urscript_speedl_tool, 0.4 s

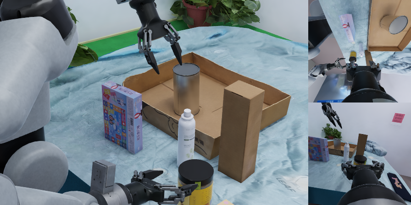R 58 685 849, 70 23 68, 71 -18 -68, 101. L 39 533 1109, 37 83 -43, 78 -3 63, 75. Camera 809, 0 50 87, 100 0 0

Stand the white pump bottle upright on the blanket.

speedl(in_tool([0.189, 0.048, 0.150, -0.07, 0.00, 0.29]), a=5) # right
rq_move(1) # right
speedl(in_tool([0.050, 0.048, 0.148, 0.68, -0.23, 0.83]), a=5) # left
rq_move(71) # left
